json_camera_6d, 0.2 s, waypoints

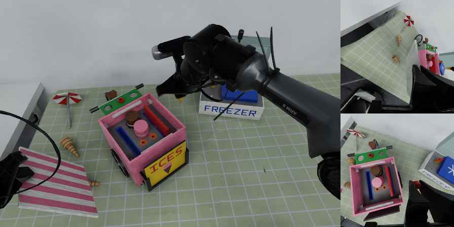R 28 -58 572, -17 23 96, 91 -33 24, 19. L -279 117 421, 7 -5 100, 65 -75 -8, 5. Camera 606, -5 -66 -75
{"right": {"position": [0.028, -0.058, 0.572], "rotation": [-0.373, -0.916, 0.151, 0.912, -0.331, 0.245], "gripper": 0.019}, "left": {"position": [-0.279, 0.117, 0.421], "rotation": [-0.755, -0.655, 0.015, 0.652, -0.754, -0.082], "gripper": 0.005}}

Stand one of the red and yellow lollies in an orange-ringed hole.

{"right": {"position": [0.010, -0.043, 0.546], "rotation": [-0.382, -0.913, 0.147, 0.906, -0.338, 0.253], "gripper": 0.015}, "left": {"position": [-0.279, 0.117, 0.421], "rotation": [-0.756, -0.655, 0.015, 0.652, -0.754, -0.083], "gripper": 0.000}}
